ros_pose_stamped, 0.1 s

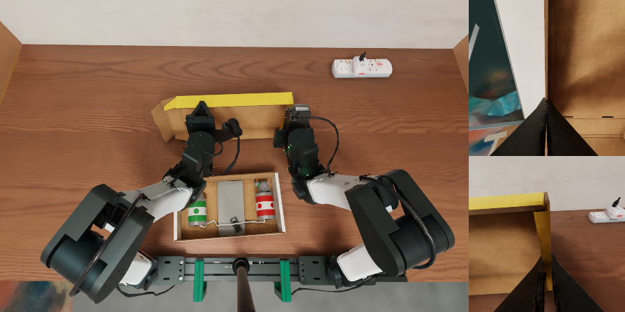R 421 -135 109, 94 4 -34, 4 -100 0, 9. L 415 108 181, 99 4 -13, -13 0 -99, 3. Camera 65 30 790, 32 -1 -95, 0 -100 1
right_pose: {position: {x: 0.4208, y: -0.1355, z: 0.1087}, orientation: {x: -0.817, y: -0.019, z: -0.576, w: 0.012}}
right_gripper: {position: 0.0089}
left_pose: {position: {x: 0.4147, y: 0.1077, z: 0.1812}, orientation: {x: -0.542, y: 0.521, z: -0.457, w: 0.476}}
left_gripper: {position: 0.0029}

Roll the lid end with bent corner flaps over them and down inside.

right_gripper: {position: 0.0000}
left_pose: {position: {x: 0.4155, y: 0.1070, z: 0.1776}, orientation: {x: -0.540, y: 0.529, z: -0.449, w: 0.477}}
left_gripper: {position: 0.0000}
